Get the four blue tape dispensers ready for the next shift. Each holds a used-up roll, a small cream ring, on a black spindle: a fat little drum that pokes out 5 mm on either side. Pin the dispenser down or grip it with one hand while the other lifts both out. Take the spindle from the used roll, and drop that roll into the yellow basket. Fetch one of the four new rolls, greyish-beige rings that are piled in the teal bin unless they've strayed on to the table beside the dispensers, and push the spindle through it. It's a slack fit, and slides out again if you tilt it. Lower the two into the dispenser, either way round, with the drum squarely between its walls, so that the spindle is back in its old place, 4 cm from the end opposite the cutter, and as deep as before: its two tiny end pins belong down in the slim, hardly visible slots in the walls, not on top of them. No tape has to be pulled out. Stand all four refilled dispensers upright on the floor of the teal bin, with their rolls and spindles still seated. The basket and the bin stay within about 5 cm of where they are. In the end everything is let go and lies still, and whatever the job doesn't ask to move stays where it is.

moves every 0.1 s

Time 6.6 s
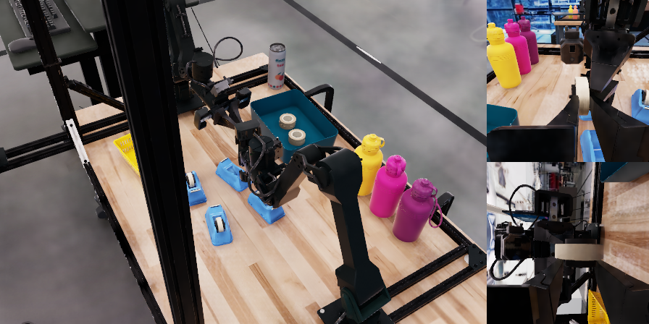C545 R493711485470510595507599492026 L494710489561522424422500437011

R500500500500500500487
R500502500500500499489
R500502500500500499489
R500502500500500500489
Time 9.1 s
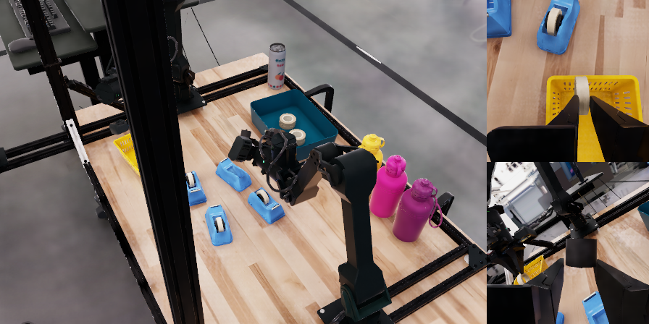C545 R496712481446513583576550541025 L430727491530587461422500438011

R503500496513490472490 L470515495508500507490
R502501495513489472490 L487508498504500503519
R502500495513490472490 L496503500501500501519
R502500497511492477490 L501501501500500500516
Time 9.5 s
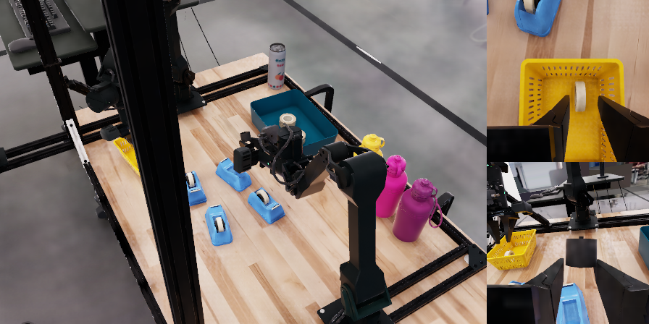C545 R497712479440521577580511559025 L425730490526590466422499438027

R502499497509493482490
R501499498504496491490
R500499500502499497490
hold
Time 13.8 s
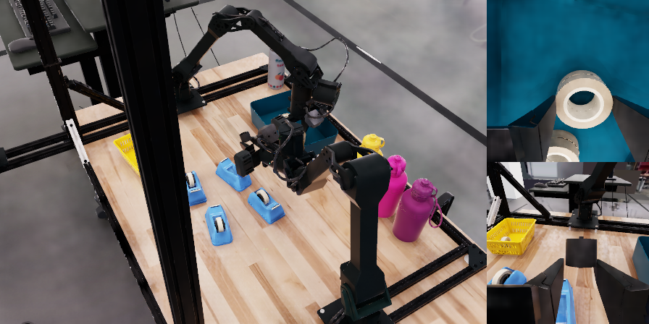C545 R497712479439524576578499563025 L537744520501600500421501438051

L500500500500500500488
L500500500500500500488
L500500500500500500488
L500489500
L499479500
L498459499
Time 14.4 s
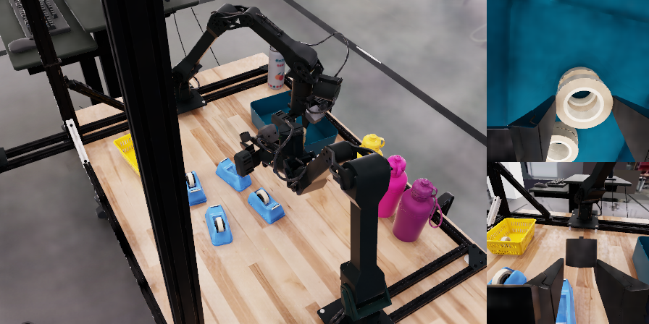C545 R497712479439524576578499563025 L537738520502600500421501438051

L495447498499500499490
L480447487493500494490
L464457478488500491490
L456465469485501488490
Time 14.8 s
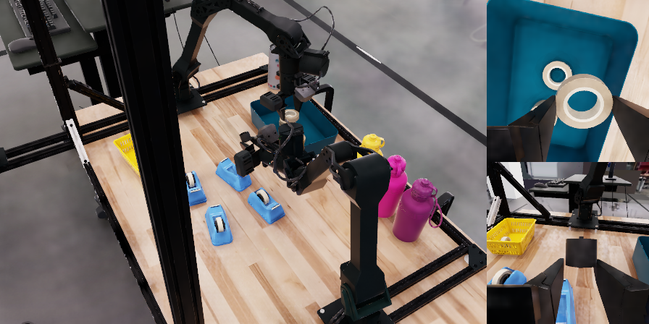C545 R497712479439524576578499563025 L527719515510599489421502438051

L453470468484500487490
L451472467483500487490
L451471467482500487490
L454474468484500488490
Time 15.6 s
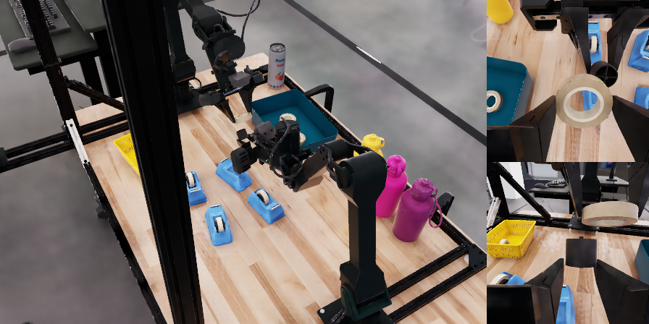C545 R495711482439524576578498563025 L494703491536582455421500438051

R489500514 L482504483497500498490
R493500508 L491503491
R498500503 L497501496
hold
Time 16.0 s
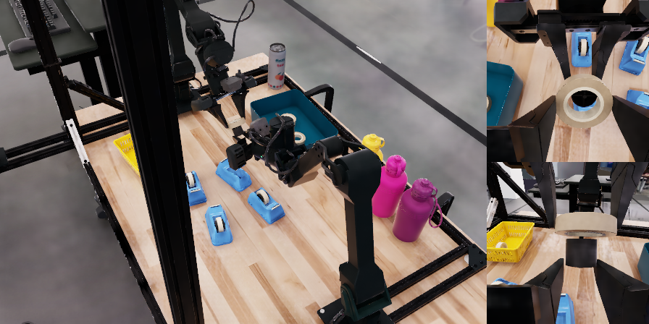C545 R492711485439524576578498563025 L490704488537580453422500438051

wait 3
L499500499
L498500498
L499502498
L501504498
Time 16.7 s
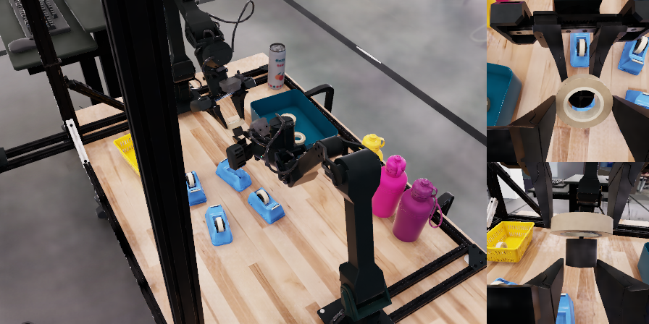C545 R492712485439524576578499563025 L490705487537580453421500438051

L502504497
L502503498
L501503498
L502504498
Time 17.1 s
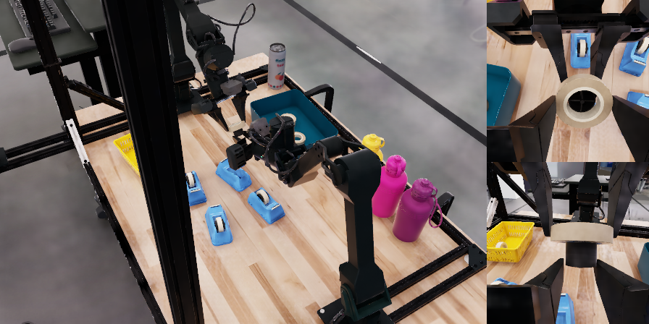C545 R492712485439524576578499563025 L491706486537580453421500438051

L501505498
L501504499
L501503498
L502504498
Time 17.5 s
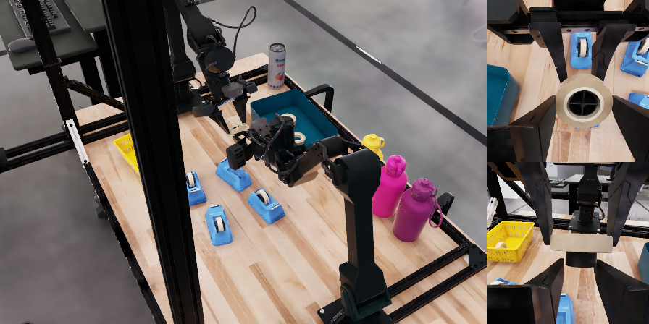C545 R492712485439524576578499563025 L491707486537580453422500438051

L502504497
L501503498
hold
hold
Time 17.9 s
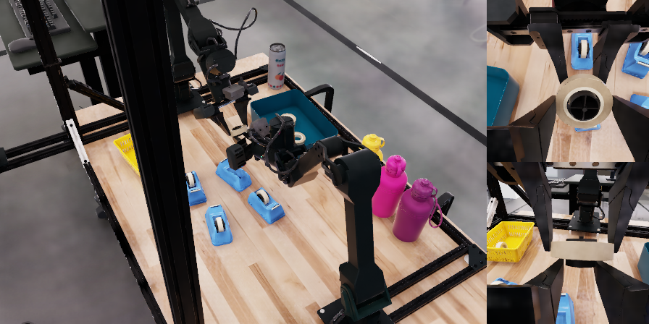C545 R492712485439524576578499563025 L492708485537580454422500438051

hold
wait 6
L500501500500500500516
L501500500500500500516
L500500500500500500512
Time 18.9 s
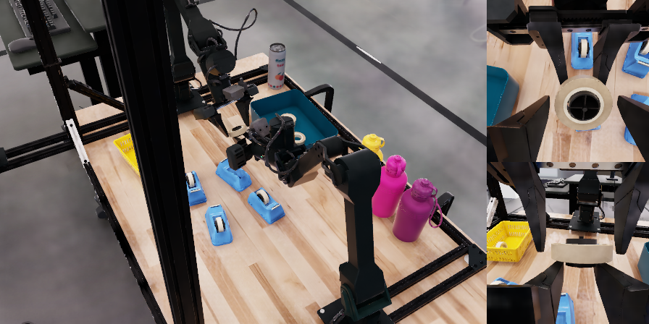C545 R492712485439524576578499563025 L492709485537580454422500438064

hold
hold
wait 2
L498497503
L496494505
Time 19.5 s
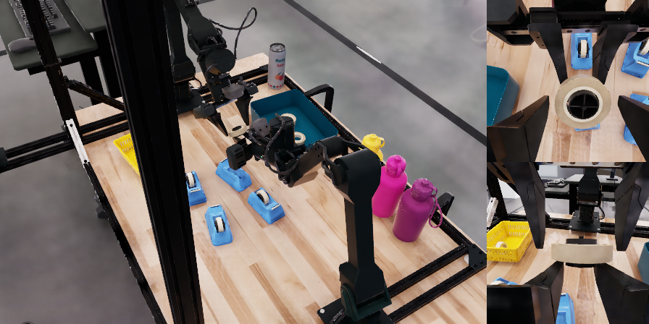C545 R492712485439524576578499563025 L491708486537580453422500438065

L494492509497500498460
L493491512495500496460
R500500499496502508490 L493495513489500491471
R500500500493505515490 L495500513485499487490
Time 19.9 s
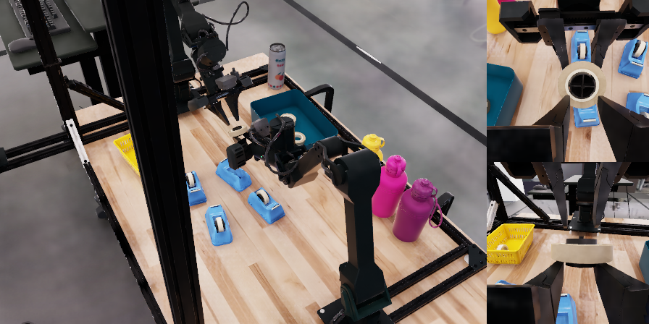C545 R493712485439522576579505561025 L489705490543571445422500438025

R501501500489509525490 L498504510482499485500
R501500501487511530490 L500505509482500485500
R501500500485512533490 L502506506482500485500
R500499500485512533490 L504506503482499485500
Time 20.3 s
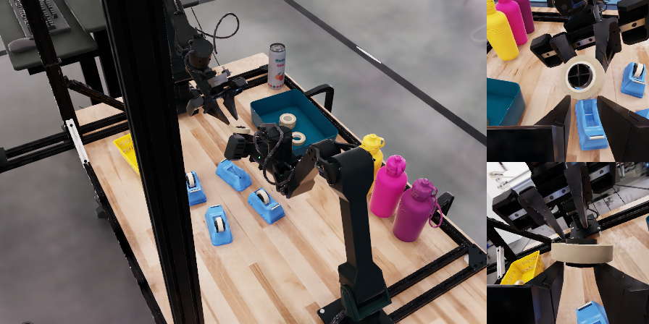C545 R493711485446513583577548543025 L489708493556545430422500438024

R501500500485512534490 L505507502484499486500
R501500501485512534490 L504506501486500488500
R502500501485512534490 L503504500490500492500
R501500501485512533490 L502503501493500495500
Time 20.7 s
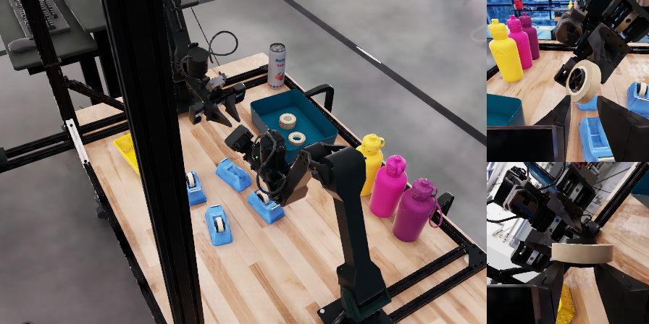C545 R493711485457508590550585517025 L490710494561523424422500437024

R501500500485512533490 L501502500497500497500
R501501500485512533490
R502501501488510527490
R501500501491507521490
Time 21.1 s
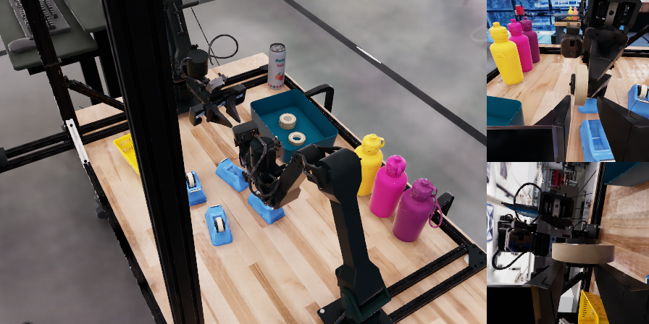C545 R494712485469510595513599494025 L491710493561521424422500437024

R500499501496504510490
R500499500499501503490
hold
hold
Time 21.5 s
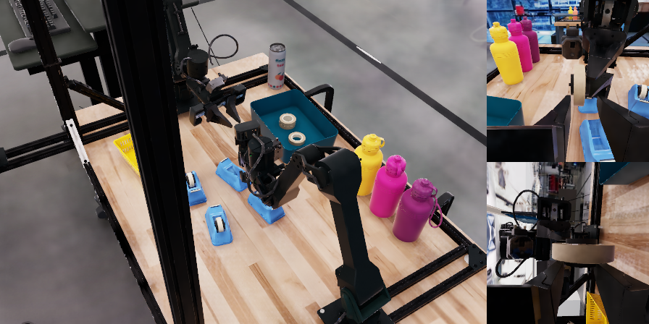C545 R494712485471510595508599492025 L490710493561521424422500437024

hold
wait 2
L505501496500502500500
L508502491500505500500
L509501489500504500500
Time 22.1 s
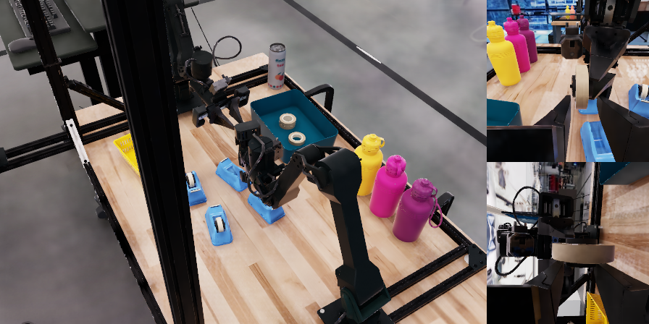C545 R494712485471510595508599492025 L493711491559521422420500440024

L508502490
L505501494500500500481
L502499498499500500481
L500499499500500500490
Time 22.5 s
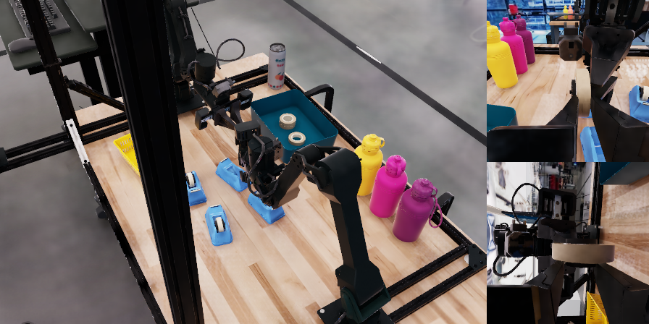C545 R494712485471510595508599492025 L494711490558521422420500440012

L500500500500500500494
L501499500500500500494
L500500500500500500494
hold
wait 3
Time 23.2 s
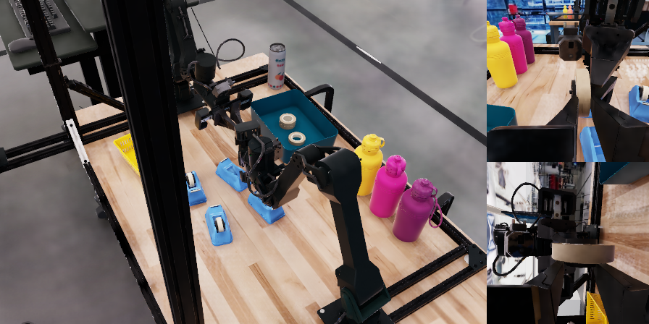C545 R494712485471510595508599492025 L494711489558522421420500441012

R500500500500500500515
R499500500500500501515
R500501500500500500512
hold
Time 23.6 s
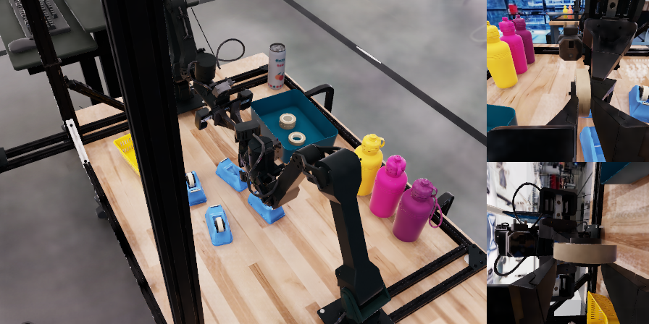C545 R494711485471510595508599492039 L494711489558522421420500441012

hold
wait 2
R502499492500499499500
R505498484500499497500
R505493483501491485512
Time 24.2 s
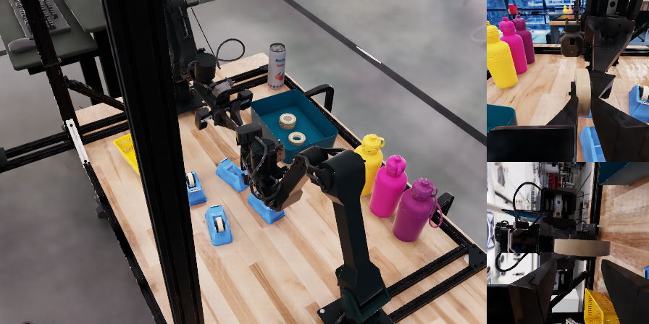C545 R495711482470511595510599492039 L494711489558522421420500441012

R504489486503483474512
R502488489503477467508 L498505496505499505490
R502488490503476465500 L496510493510498510490
R502493491503475464500 L494517489516496515490
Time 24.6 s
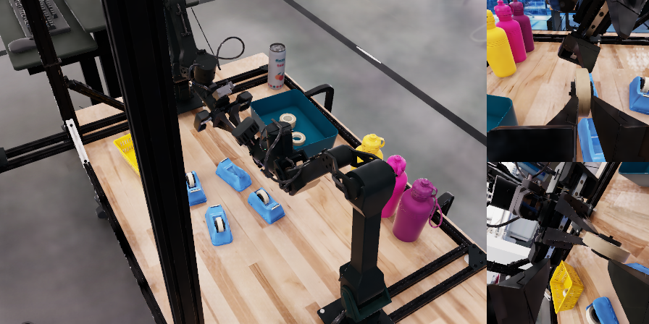C545 R495707477450525583549587503051 L494713488558531425421500439012

R503497492504475463500 L493519486518496517490
R502506491504475463500 L492526485518495517490
R502512491503476464500 L491532484517495516490
R503521492503476464500 L492528487513497512490
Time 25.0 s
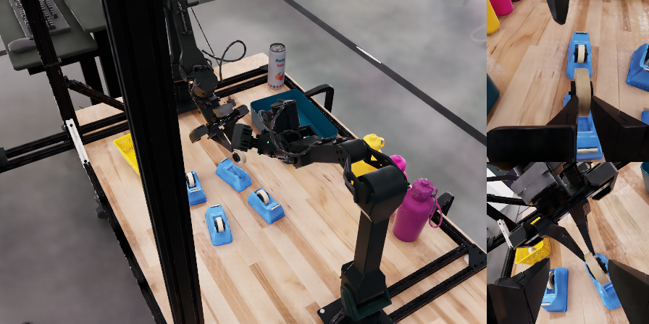C545 R497707474442549565579553530051 L490723482551560439425498434012

R503526492503475464500 L494522490510498509490
R503531492503476465500 L497512495505499505490
R504531493504477466500 L499504498
R503525495503482474500 L500500499
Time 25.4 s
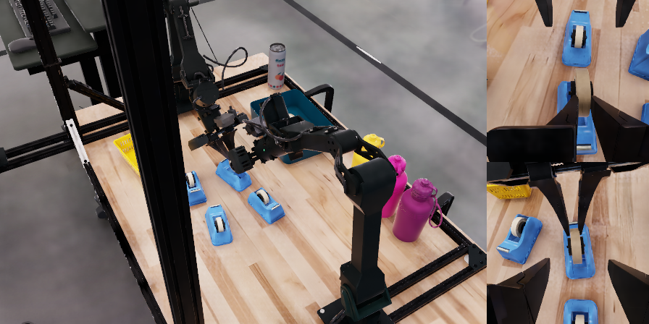C545 R498720470454575547577508563051 L488729480547570446426497433012

R503517497501487482500
R501507499500494492500
R501502500501499497500
hold
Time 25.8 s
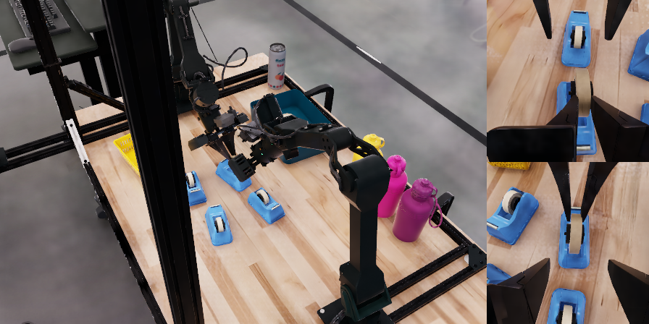C545 R499723470459580544572499569051 L488729480547570446426497433012

hold
hold
hold
L501501501501499498490
L502503502503498497490
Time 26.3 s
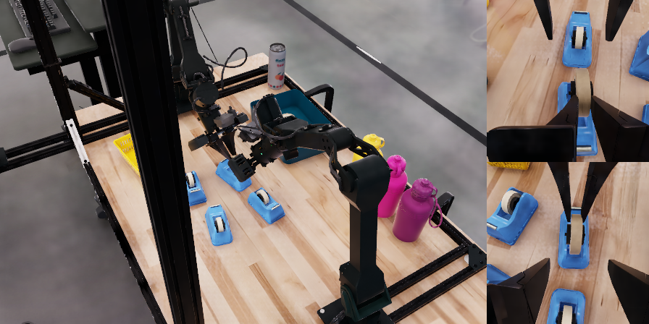C545 R499723470459580545572498569051 L489729480549569447427499432012

L501504501
L500505500
L500505500
L500504500
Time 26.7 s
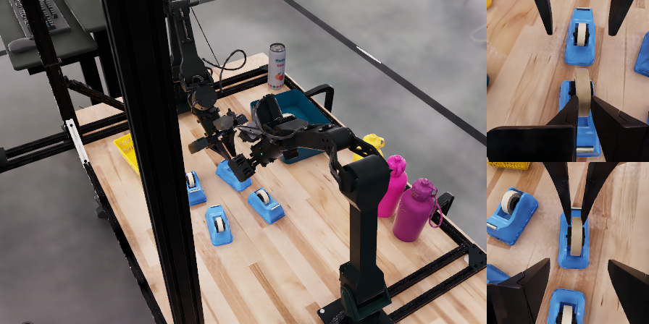C545 R499723470459580545572498569051 L489731480550570448427501432012

L500505501
L500505501
L500506500
L500505500
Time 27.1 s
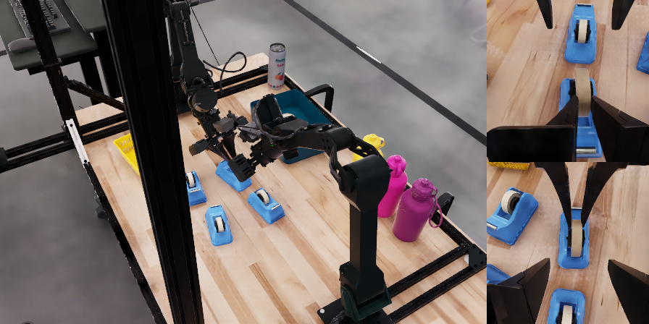C545 R499723470459580545572498569051 L489733480550570448427501431012

L500504500
L499505501
L499506501
L499504500
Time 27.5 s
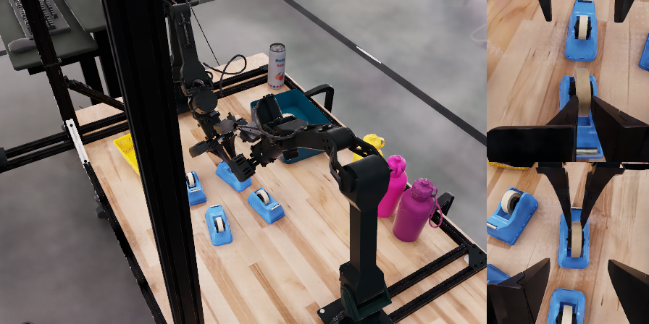C545 R499723470459580545572499569051 L489734480550570448427501431012

L500504500
L500506501
L500506501
L499504500
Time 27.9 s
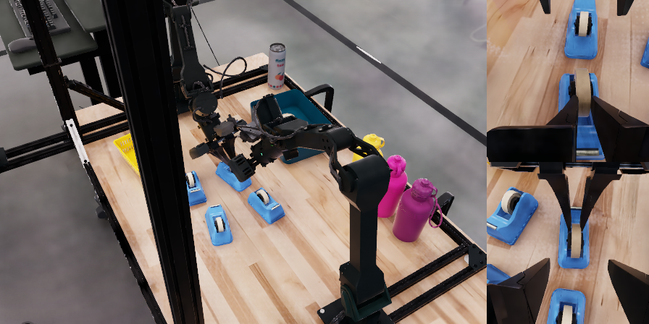C545 R499723470459580545573499569051 L489736480550570448427501431012

L500504500
L500506501
L500506501
L499504500
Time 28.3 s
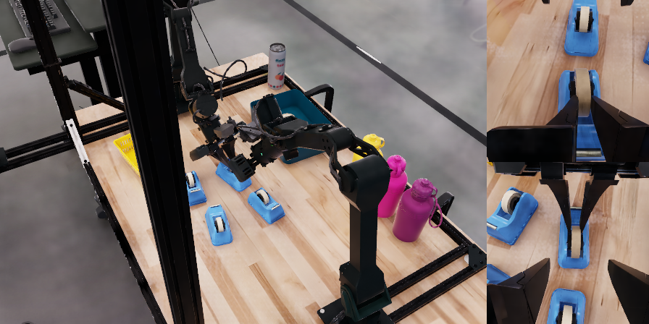C545 R499723470459580545573499569051 L489738480550570448427501431012

hold
hold
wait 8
R489497495501503501500 L500500500500500500514
R478494491502507502500 L500500500500500500510
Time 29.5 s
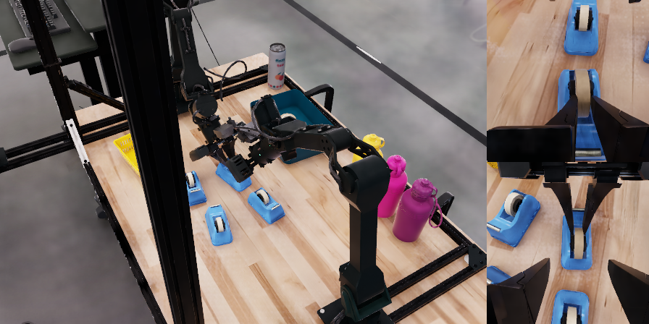C545 R498723469459579545573499568051 L489738480550570448427501431013

R457494483505514505500 L497489503500501501508
R444496478507519506500 L493477505
R439509475508520506500 L471474499503510502500
R443522477507520506500 L451477493507518504500
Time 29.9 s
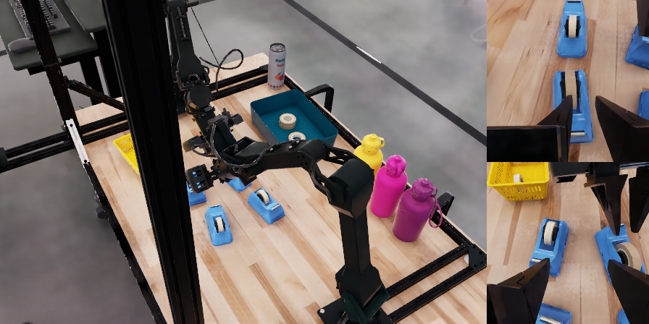C545 R474724460468571563588498547051 L481730480544572446422501438022

R459523483505515504500 L438491489509523505500
R472517489504510503500 L436503488509524506500
R487507496502504502500 L452508490506518504500
R496503499 L468508493504513503500
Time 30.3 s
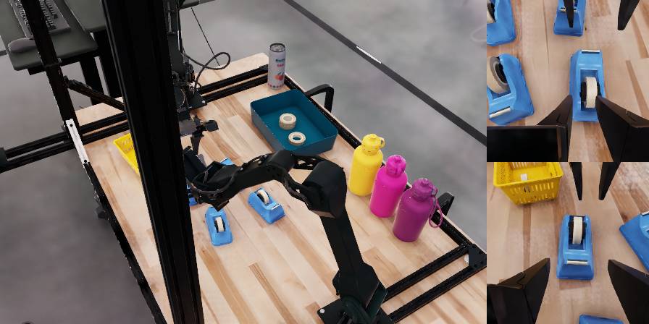C545 R465730456474567570593499536051 L460730477523580445407501463022

L486505497502506501500
L495501499
hold
hold
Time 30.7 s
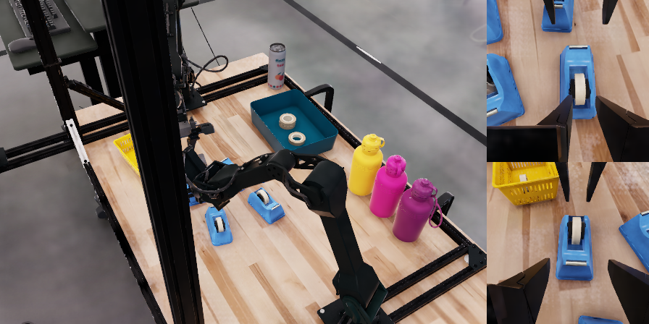C545 R465730456474567569593500536051 L457731476520581445406501466022

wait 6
R498507504 L501507498
R496513508 L501515496500499500500
R497519510500499499500 L502516495
R497520509 L502513494
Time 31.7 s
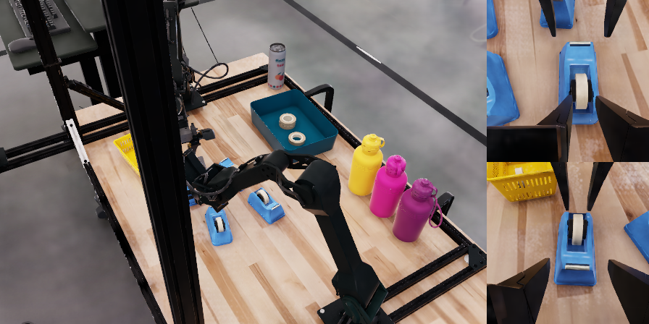C545 R464736459474567569593499536051 L458736475521581445406501465022

R498517506 L502507496500500500494
R498514504 L501504498501500500494
R499508502500500500478 L501503498
R500503501500500501478 L501502498
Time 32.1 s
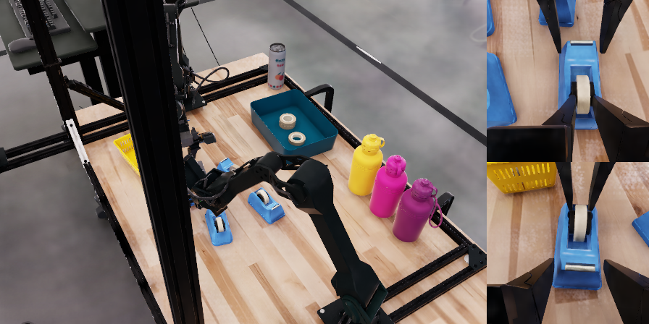C545 R463740460474567569593499537043 L458738474521581446406501465017

R501500500500500500487 L500501499500500500489
R501501500500500500490 L500501500500500500489
R500500500500500500490 L500500500499500500495
R500501500500500500490 L500501500500500500495
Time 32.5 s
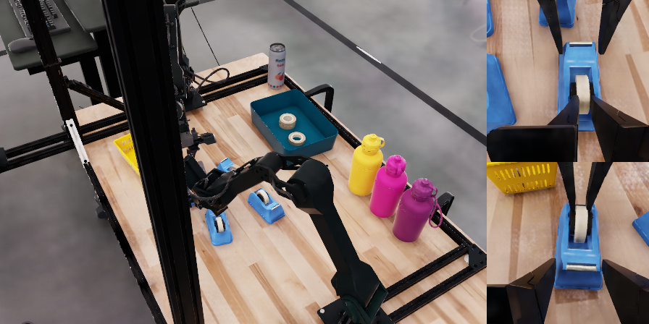C545 R463740460473567569593499537040 L458738473521581445406501465011

L500501500500500500495
L501493500
L502487501
L502477501
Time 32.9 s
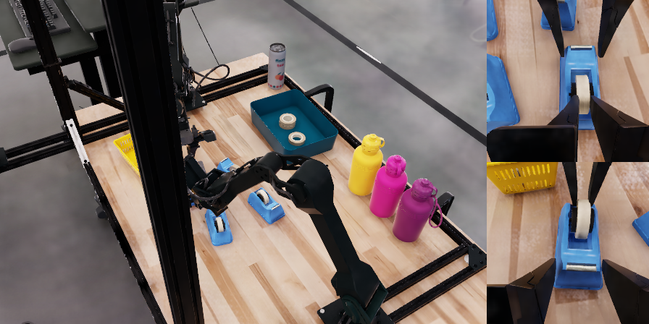C545 R463740460473567569593499537040 L459735474521581446407501464011

L501472501
R500500500500500500514 L514471506492497496490
R500500500500500500512 L527473511486494492490
R501489498500500500509 L538476516481490488490
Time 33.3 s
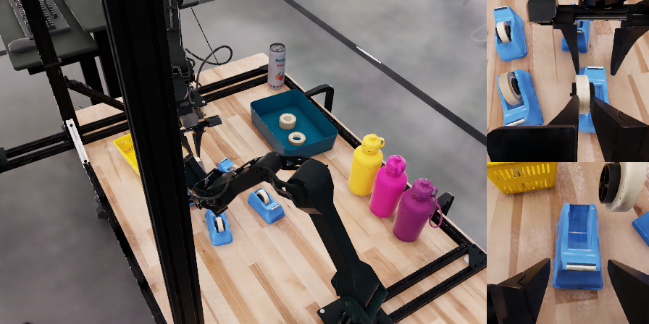C545 R463740460473567569593499537051 L466724477530572437409502459011

R502477496 L542477518479489487490
R513463498500504510483 L543479520478489487490
R524454503500508520483 L543477519478490487490
R536459511499514533489 L540478519479490487490
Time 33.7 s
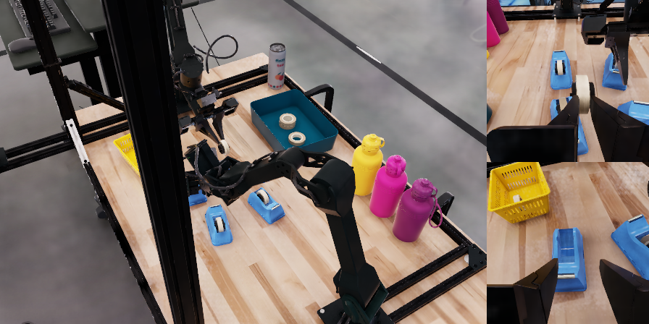C545 R470725461467561572594516529035 L483715484550544426416503445011

R541467516499517540500 L539478519479490487490
R539475519500518544500 L529483514484493490490
R535477520500518544500 L521488510489495493490
R530481520500518545500 L510494504494498497490
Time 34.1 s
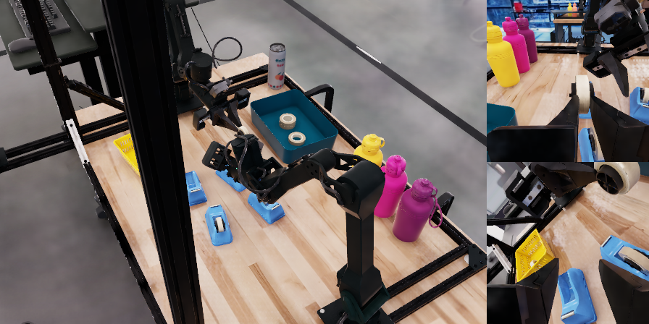C545 R485715468458538582573569506034 L494710488561522424422501437011

R527484521499519546500 L503498502
R524487521500518544500
R523488520500517542500
R517492515500513531500
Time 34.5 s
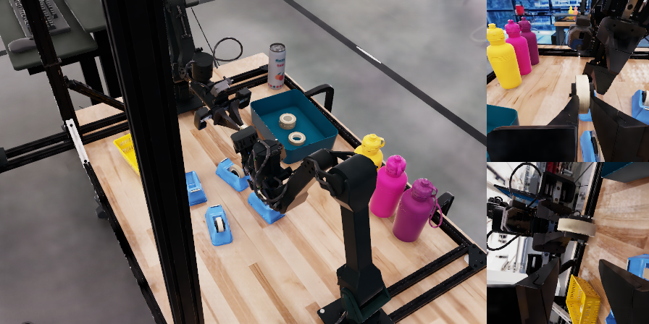C545 R495710477465514593521597493034 L494709489561521424422500437011

R512495510499509522500
R505497505500504510500
R501498502500501504500
hold
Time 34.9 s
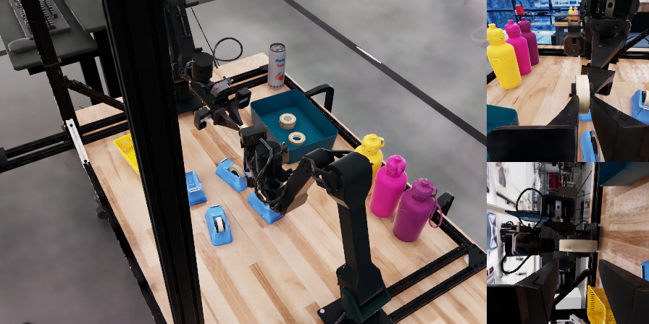C545 R497710479470510595507599492034 L494709489561521424422500437011

hold
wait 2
R496502505
R493505511
R493505515
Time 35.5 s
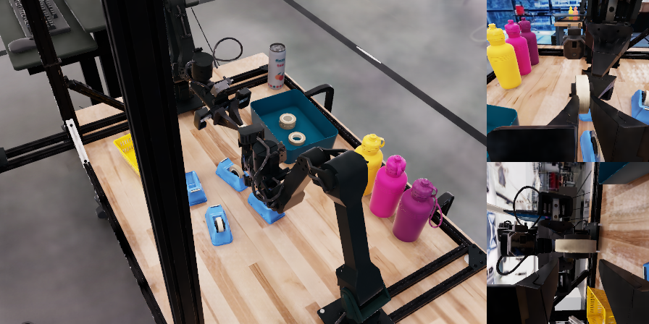C545 R495711481470510595507599492034 L494709489561521424422500437011

R495502515
R497501511
R497501505
R499500502500500500479
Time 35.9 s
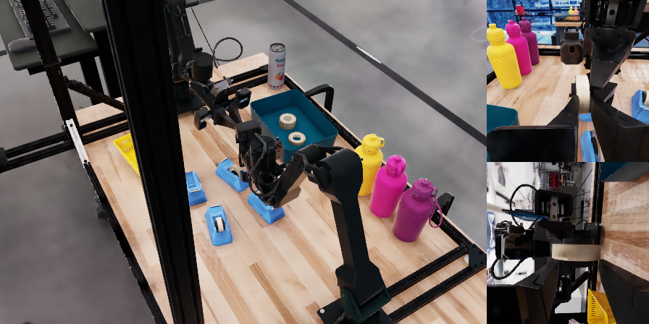C545 R494711485469510595507599492030 L494710489562521424422500437011

R500500501500500500479
R500501500500501500487
R501502500500501499489
R500502500500500499489
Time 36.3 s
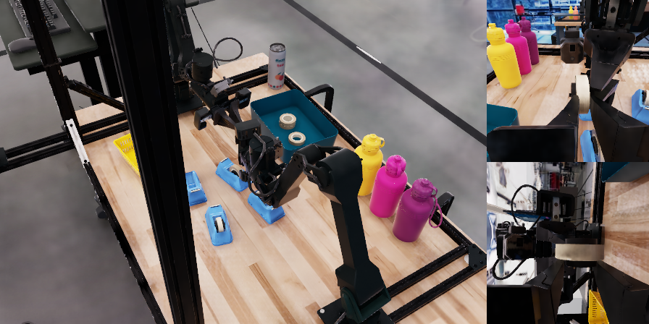C545 R493711485470509595507599492025 L494710489561521424422500437011

R500501500500500500489
hold
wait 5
L504502503
L508504507
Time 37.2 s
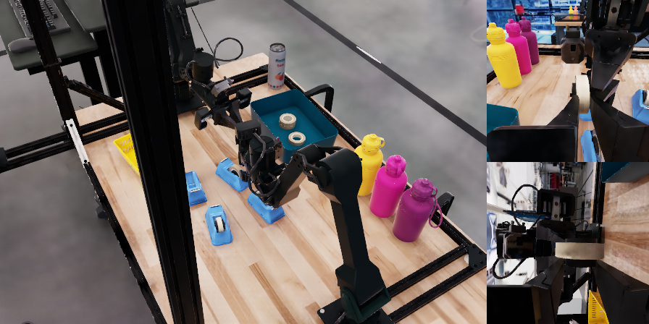C545 R494711485470509595507599493025 L495710489561521424422500437011

L511503510
L512502511
L503501519
L493500527
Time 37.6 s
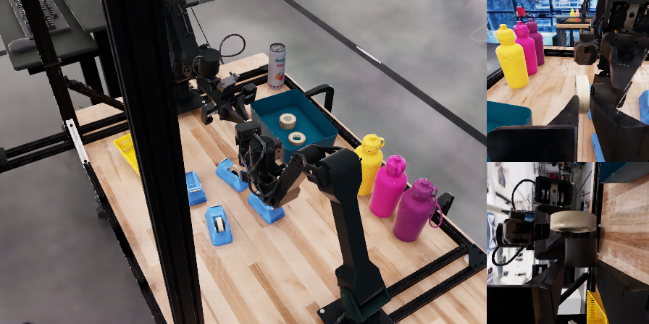C545 R494712485470510595508599492025 L498709495562520424422500437011

R500499500503497493490 L472504527505500504490
R500499500506495486490 L456505525509500507490
R500500500510492478490 L442510515515500512490
R499498500513491474490 L437511507519500516490
